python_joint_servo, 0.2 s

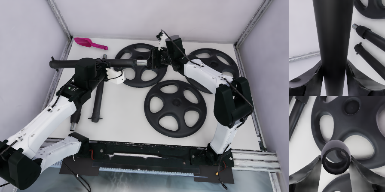R joints 29 110 84 -9 -17 17, 434 2 157, 55 64 -54, 51 -77 -38, 46. L joints -22 60 46 -12 -8 77, 347 233 241, 89 -21 -42, -44 -7 -90, 37. Camera -107 9 825, 46 2 -89, 6 -100 0
right.servo_j([0.508, 1.914, 1.465, -0.153, -0.299, 0.290])
right.gripper.move(0.046)
left.servo_j([-0.378, 1.049, 0.807, -0.204, -0.131, 1.343])
left.gripper.move(0.037)

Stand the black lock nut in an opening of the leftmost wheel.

right.servo_j([0.562, 2.035, 1.621, -0.361, -0.142, 0.123])
right.gripper.move(0.001)
left.gripper.move(0.000)
